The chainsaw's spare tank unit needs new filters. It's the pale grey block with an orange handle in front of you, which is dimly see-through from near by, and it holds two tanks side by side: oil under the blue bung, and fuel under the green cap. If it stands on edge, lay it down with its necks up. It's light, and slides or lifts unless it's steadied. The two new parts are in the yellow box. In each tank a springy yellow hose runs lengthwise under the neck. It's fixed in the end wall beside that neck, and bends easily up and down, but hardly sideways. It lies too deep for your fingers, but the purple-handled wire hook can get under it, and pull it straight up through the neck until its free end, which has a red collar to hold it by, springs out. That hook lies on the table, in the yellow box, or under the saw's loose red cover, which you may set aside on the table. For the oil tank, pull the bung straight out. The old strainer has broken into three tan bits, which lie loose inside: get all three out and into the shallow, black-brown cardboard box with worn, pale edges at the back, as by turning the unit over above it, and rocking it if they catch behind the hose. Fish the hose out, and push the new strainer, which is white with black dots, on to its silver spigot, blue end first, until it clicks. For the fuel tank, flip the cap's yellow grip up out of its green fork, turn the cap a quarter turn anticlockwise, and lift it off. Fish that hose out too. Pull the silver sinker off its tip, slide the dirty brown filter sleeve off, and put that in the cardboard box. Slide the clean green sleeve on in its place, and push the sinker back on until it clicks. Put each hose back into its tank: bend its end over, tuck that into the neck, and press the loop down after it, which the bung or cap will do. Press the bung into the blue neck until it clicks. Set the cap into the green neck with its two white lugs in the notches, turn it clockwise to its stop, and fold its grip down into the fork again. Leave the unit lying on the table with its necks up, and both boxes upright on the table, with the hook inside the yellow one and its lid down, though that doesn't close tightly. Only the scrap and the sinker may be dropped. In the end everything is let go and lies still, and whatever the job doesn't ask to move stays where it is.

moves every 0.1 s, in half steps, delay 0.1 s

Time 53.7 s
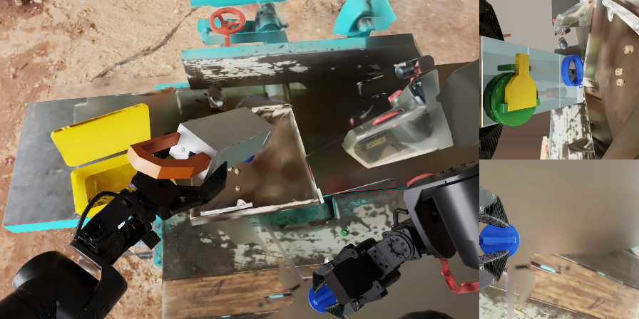C561 R538684274464591479451500587031e633585293 L489645340566509575425500566086e413604221

L500496500
L500496500
L500496500
L500496500
L500496500
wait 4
L490498503491492490490
L483498506482482480490
L472500506471472469490
L468500505463466462490
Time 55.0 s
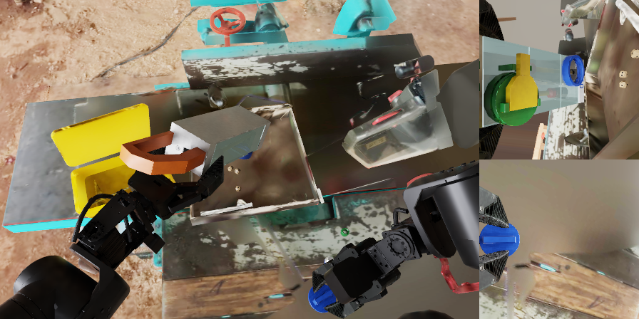C561 R538684274464591479451500587031e633585293 L486644341558509581419514557086e412604219

L469498503464464460490
L473494502465464458490
L477498497464466456490
L483498495466466456490
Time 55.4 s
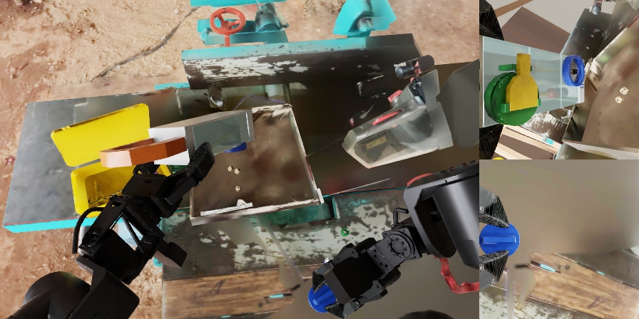C561 R538684274463591479451500587031e633585293 L477644343537518591418552523086e410605214

L487500489468466455490
L493500484471468454490
L497506481470468451490
L498506484470466451490e515536495
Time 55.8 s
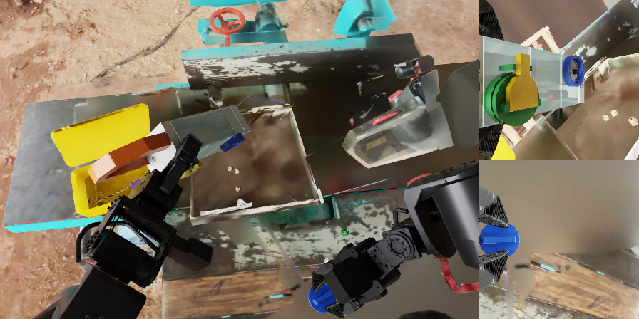C561 R538684274463591479451500587031e633585293 L472646341520532593439578486086e411608212

L509506482472470450490e518542498
L517508479474472447490
L523516475475476445490
L529516475478476442490
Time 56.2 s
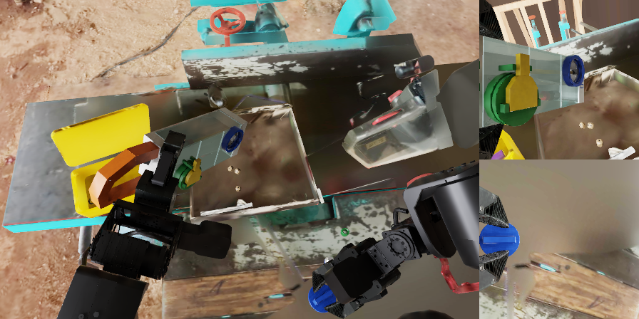C561 R538684274463591479451500587031e633585293 L471649336512548587479587455086e414615212

L532518474480478442490
L534518475481478441490
L539514472479482440490
L546508471477486439490
